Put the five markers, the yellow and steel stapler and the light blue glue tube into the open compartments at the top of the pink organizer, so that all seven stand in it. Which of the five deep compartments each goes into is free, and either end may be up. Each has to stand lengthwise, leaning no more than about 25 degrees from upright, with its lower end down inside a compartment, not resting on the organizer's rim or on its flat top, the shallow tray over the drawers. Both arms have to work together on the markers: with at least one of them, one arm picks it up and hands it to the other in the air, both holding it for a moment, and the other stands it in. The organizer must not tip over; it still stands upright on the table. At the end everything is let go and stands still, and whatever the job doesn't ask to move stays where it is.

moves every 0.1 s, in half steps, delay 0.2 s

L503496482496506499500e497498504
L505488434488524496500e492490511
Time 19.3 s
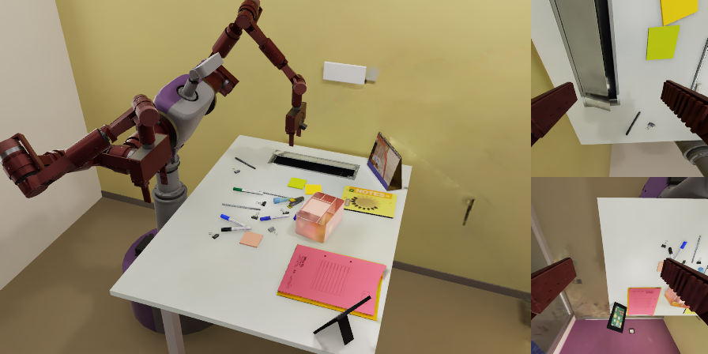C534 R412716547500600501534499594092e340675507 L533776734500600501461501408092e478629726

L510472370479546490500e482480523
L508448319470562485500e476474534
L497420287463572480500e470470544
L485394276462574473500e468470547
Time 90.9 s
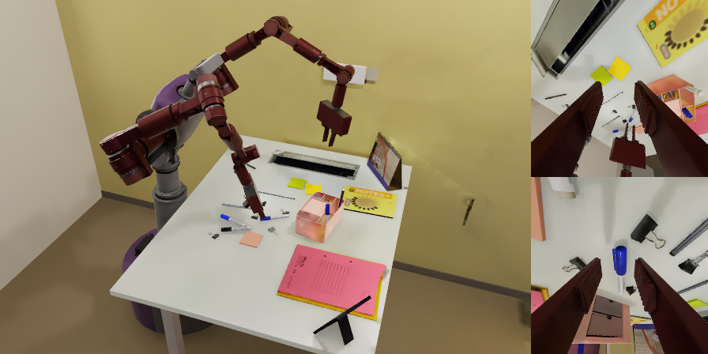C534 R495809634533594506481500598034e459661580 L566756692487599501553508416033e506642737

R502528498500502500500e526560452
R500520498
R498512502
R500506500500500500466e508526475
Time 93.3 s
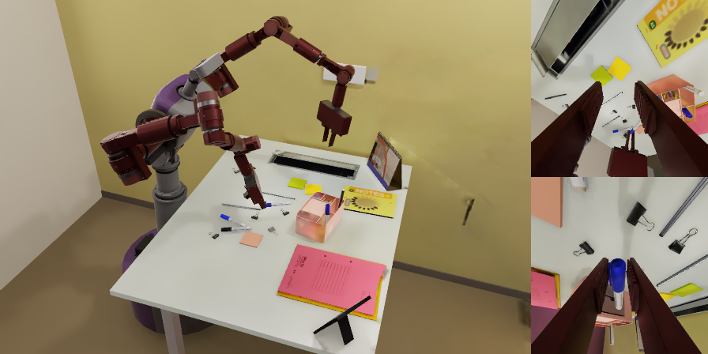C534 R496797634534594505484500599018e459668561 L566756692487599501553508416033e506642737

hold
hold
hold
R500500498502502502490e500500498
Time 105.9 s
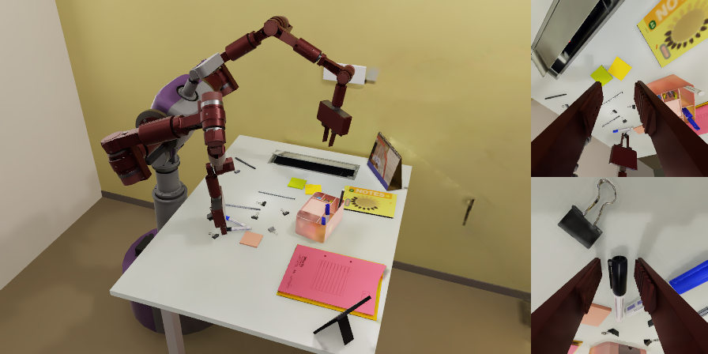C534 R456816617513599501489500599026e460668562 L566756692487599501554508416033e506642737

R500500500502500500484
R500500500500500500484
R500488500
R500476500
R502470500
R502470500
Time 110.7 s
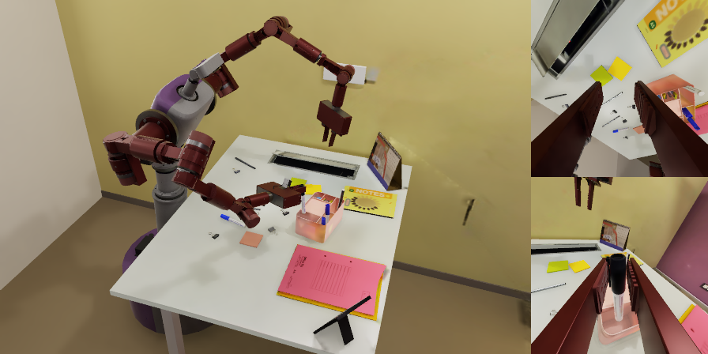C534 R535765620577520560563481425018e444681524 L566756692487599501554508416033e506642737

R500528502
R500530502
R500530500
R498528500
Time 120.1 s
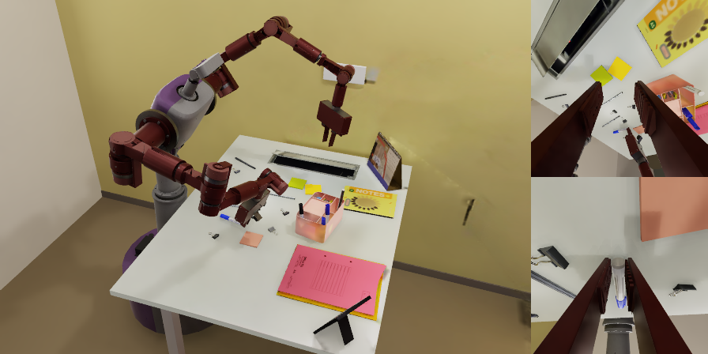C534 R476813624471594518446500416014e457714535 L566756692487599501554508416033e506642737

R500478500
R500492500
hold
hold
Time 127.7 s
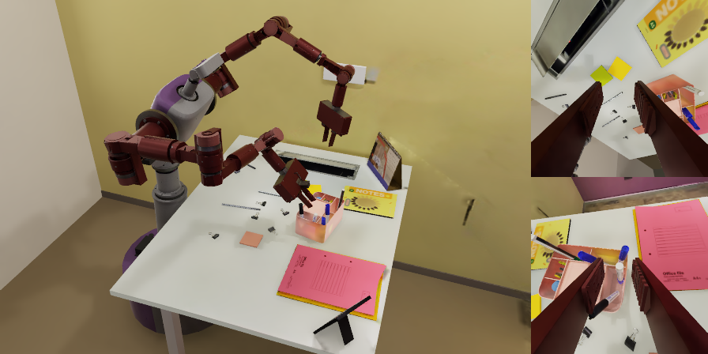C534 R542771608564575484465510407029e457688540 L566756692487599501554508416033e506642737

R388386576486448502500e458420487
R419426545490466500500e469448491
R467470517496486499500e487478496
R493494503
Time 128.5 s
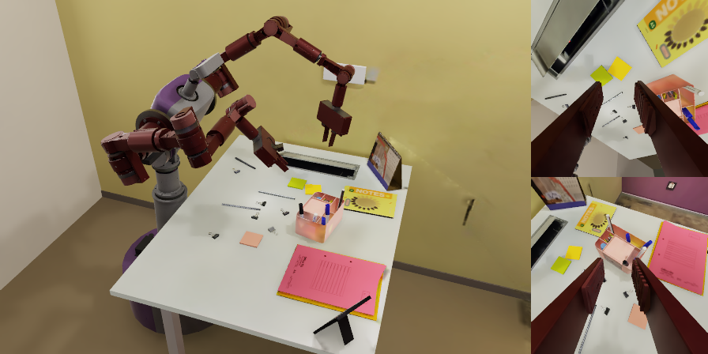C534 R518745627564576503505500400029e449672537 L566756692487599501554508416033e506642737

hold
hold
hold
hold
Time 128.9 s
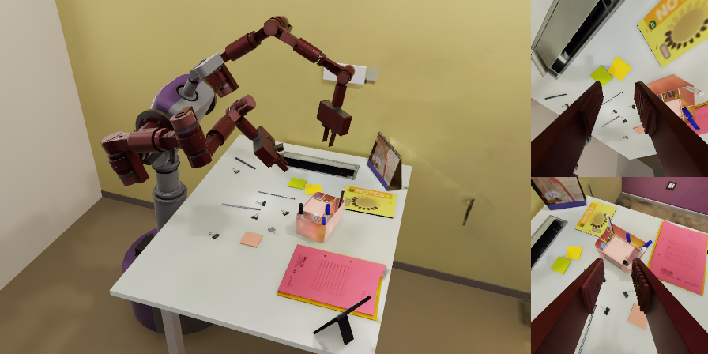C534 R518745627564577503505500400029e449672537 L566756692487599501554508416033e506642737

hold
hold
hold
hold
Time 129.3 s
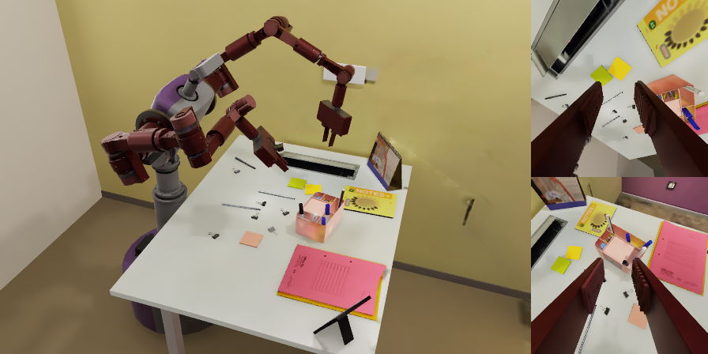C534 R518745627564577503505500400029e449672537 L566756692487599501554508416033e506642737

hold
hold
hold
hold
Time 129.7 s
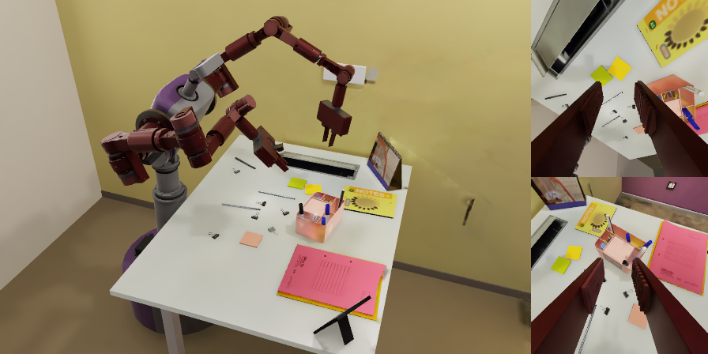C534 R518745627564577503505500400029e449672537 L566756692487599501554508416033e506642737

done
